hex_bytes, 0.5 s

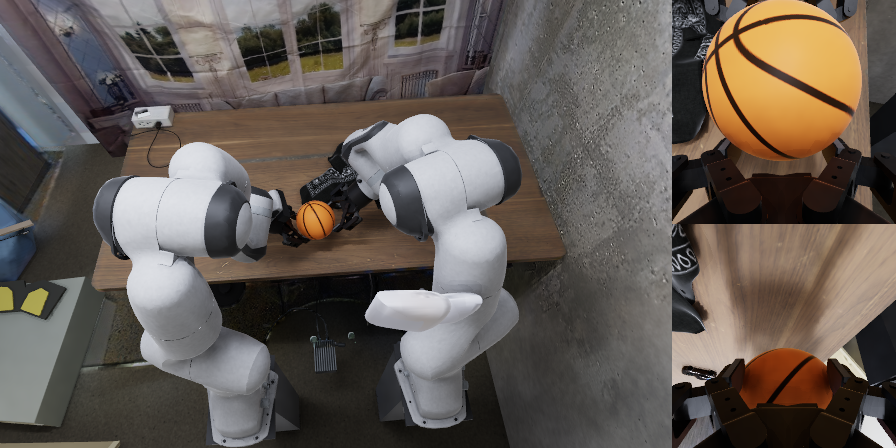R -26 1032 631, -66 72 -21, 30 0 -95, 72. L -114 1047 604, 65 73 19, 30 -2 -95, 72. Camera 1129, -1 86 51, 100 1 0

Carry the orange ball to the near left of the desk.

5ED74E9FB77E80A7772726087945F087D80E773272
